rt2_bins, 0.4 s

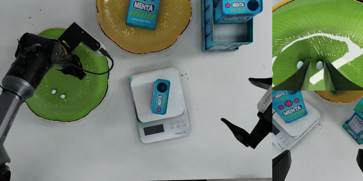R 257 -240 158, 37 52 -77, 80 -60 -2, 99. L 378 164 17, 0 -1 -100, -68 -74 1, 18. Camera 288 -29 805, 0 2 -100, -4 -100 -2

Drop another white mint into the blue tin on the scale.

0 128 128 128 128 128 128 0 128 129 129 128 128 128 245
